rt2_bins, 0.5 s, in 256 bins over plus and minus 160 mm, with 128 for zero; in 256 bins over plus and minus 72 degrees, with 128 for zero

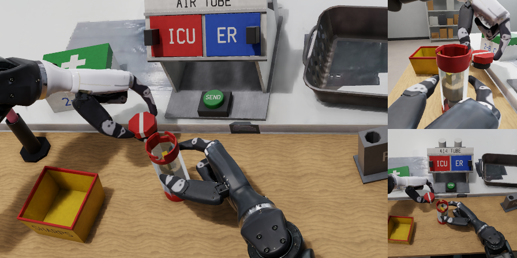R 437 72 53, 5 99 -9, 100 -5 -2, 41, tips 8 88 167, 8 148 177, -5 102 119, -25 104 120, -43 106 119. L 497 127 67, -21 -41 -89, 89 -46 1, 40, tips -17 84 166, -18 146 177, -2 100 118, 18 103 120, 36 106 119. Camera 18 -210 693, 58 31 -76, 22 -95 -22

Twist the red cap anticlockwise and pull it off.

0 128 128 128 128 128 128 255 128 128 128 128 128 128 128 128 128 128 128 128 128 128 128 133 127 111 128 127 129 255 128 128 128 128 128 128 128 128 128 128 128 128 128 128 128
